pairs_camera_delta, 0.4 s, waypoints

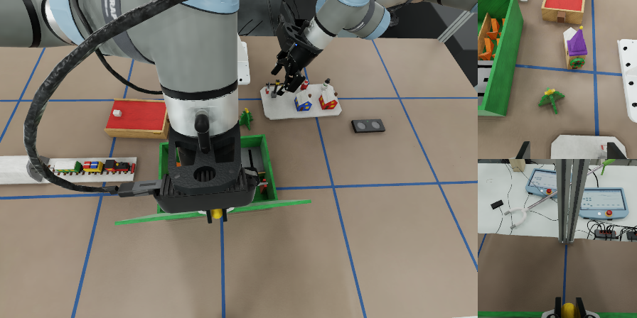R -36 90 348, 1 77 64, -99 8 -8, 21. L 124 -253 711, -46 42 78, -14 -90 40, 88. Camera 707, 5 -42 -91

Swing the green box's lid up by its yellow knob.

R: position x=+0 y=+1 z=+0 grip=+23 | L: position x=-1 y=+1 z=+0 grip=+1
